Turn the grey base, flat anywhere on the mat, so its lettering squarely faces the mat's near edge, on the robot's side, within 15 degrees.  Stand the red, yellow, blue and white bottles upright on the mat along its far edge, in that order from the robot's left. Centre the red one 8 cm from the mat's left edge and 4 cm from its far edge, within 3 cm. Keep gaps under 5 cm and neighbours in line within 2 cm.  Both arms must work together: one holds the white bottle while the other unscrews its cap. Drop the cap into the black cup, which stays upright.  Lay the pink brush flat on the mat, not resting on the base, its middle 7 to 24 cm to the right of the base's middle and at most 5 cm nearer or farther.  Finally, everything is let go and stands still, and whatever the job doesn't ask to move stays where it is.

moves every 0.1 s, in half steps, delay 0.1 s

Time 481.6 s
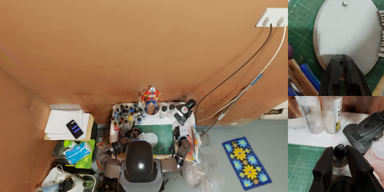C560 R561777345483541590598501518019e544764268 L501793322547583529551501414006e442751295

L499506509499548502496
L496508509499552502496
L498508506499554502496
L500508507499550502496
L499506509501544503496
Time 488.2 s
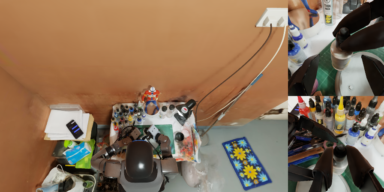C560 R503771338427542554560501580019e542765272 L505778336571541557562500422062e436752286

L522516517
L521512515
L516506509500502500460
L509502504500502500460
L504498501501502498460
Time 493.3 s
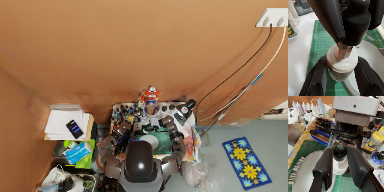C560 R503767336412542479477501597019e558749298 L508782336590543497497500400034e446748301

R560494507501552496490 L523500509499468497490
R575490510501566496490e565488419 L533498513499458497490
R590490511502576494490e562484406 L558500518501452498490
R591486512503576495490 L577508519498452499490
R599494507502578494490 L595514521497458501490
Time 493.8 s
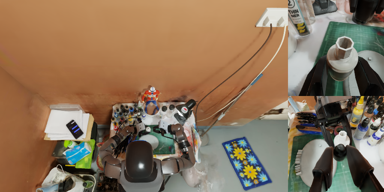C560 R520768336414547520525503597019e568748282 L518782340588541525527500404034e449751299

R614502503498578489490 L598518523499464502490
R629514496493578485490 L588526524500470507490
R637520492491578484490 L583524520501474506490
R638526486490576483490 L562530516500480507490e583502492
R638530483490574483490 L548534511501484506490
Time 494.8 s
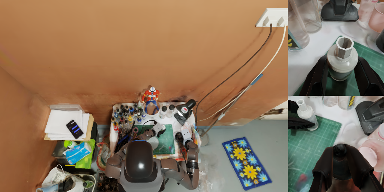C560 R564781333468562572592502539019e567749258 L540791347576543549554499416034e476753298

R510524492496502495490 L511502491
R507510493 L510502490
R506508492 L510502490
R506508492 L508502488
R506508492 L508502488
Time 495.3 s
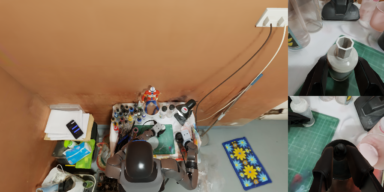C560 R564783333469562572592501539019e566749257 L540791347577542549554500416034e476753299

R506508492 L508502488
R506508492 L508502488
R506508492 L508502488
R505506493 L508502488
R505506493 L508502488
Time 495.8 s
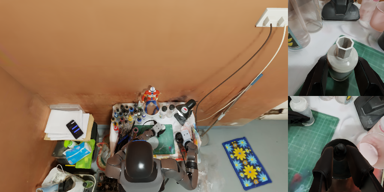C560 R564784332469563572592501539019e566749257 L540791347577542549554500416034e476753298

R505504493 L508502488
R503504495 L508502488
R502502497 L506502492
R502502497 L505502493
R502502497 L503502495
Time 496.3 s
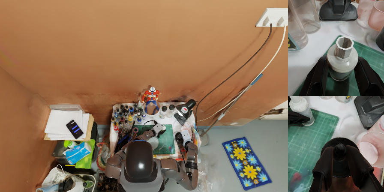C560 R565784332470563571592501539019e566749257 L541791346577542548552501415034e477753298

R502502497 L503502495
R502502497 L503502495
R502502497 L502502497
R502502497
hold
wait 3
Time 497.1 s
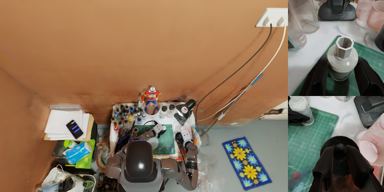C560 R565784331470564571592501538019e566749257 L541791346577542548552501415034e477753298

R500500500500500500518 L498502499500500500525
R500500500500500500518 L498502499500500500525
R500500500500500500515 L500502500500500500522
L500500500500500500505
hold
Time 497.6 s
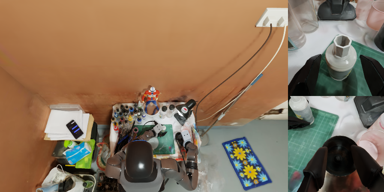C560 R565784331470564571592501538036e566749257 L542792346577542547552500415058e477753298

L499496502
hold
R496482502 L478488490
R491464503 L459480479
R475436507 L426458466501496498500
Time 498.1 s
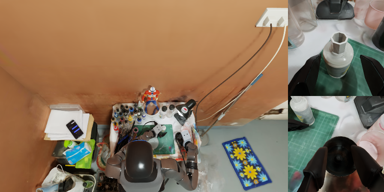C560 R565782332471564571592500539036e566749258 L537792345576544548553501415058e470755296

R462418510502500504500 L414440456503496495500
R432428519505496506500 L393434458506490492500
R409450523507494507500 L391428461508488488500
R393472526507492507500 L382428470508484488500
R384486525505490506500 L377430474508482488500e407482420
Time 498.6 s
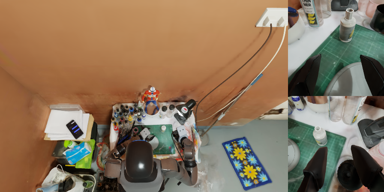C560 R550768337467558575591500541036e565752265 L513783335574541553558501419058e446758283

R384494525505490506500 L376432476508482488500e417470412
R381500525505488506500 L371432480510482490500
R383512526502488504500 L364442489510476492500
R385518530502488501500 L364452494509470494500
R390530534501488498500 L358468505507462497500
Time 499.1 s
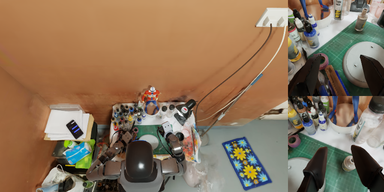C560 R525766345459551576588502547036e555760278 L484775329565538566571499430058e430750265

R389538535501488498500e460508541 L352478510507458500500
R396536535501488498500e463504536 L357492518506454502500e498474443
R399532530502488501500 L359504522502450504500e507490454
R412526522501488503500 L393514533498452506500
R429522522503492499500 L423526535494454508500
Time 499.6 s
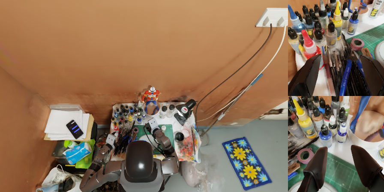C560 R506773352455551573586502552036e546762286 L457775331541538583590499456058e428744254

R444514518503494499500 L452530530493462507500
R454508514503494499500 L469530520491470506500
R470502509503494499500 L480520508494484505500
R481498504 L486512500495492504500
R486494500 L488506497
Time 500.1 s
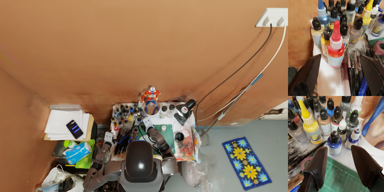C560 R499776355454551573585501553036e542762289 L452779336525541588596499474058e430748255

R486492500 L489502498
R487492498 L489502498
R486492500 L489502498
R486492500 L489500498
R488492499 L489500498
R488494499 L489500498
R488492499 L489500498
R486492500 L489500498
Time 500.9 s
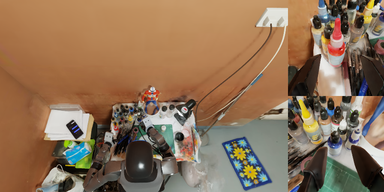C560 R499776355454551573585501553036e542762289 L452780336524542587596499474058e430748255

R486492500 L491500499
R487492498 L494498501
R488494499
R488492499
R486492500
R486492500
R487492498
R488494499
R488492499
R487492498
R486492500
R486492500
R488494499
R488494499
R478506514 L503514517
R466520528 L508526534
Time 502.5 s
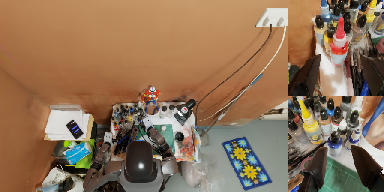C560 R499776355454550573585501553036e541762290 L451780337523542588597500475058e430748257

R462528537 L512536542
R461528536 L511540537
R466520532 L511534530
R469514527 L511528527
R476504517503496499465 L509516516499502502460
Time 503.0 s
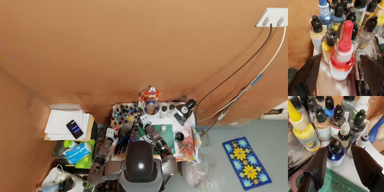C560 R495783363455551573585501552036e538761293 L453785346522542588597500476058e433753264

R480496508503496499465 L505510506499502502460
R484490501504496501478 L504504501500502500460
R486490500504496501481 L504502501500502500469
R486490500504496501481 L504502501500502500469
R486490500503494499481 L504502501500502500469
